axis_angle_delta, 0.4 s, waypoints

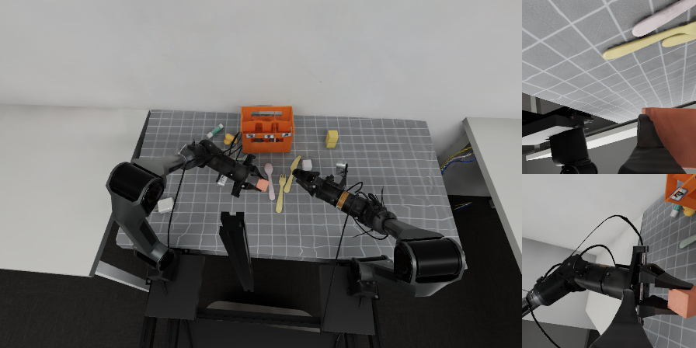R 238 -97 216, 51 85 -11, 18 -24 -95, 60. L 252 20 123, -6 -75 -66, 91 -30 27, 28. Camera -165 -7 941, 49 3 -87, 7 -100 1

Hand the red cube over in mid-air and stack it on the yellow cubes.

right position: 0.8 1.4 -0.2; rotation: 0.12 -0.90 0.42 0.2; gripper: 6.0
left position: 1.7 -2.3 5.3; rotation: -0.84 0.34 0.42 20.1; gripper: 0.0
